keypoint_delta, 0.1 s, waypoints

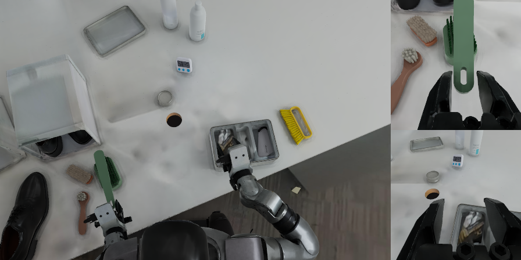R 83 848 258, -30 36 88, 95 0 32, 44. L -268 964 98, -29 57 77, 94 0 35, 26. Camera 1066, -1 94 33, 100 1 0

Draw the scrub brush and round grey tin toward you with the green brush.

R500500501495500497503500501 L504506520461501485510501500
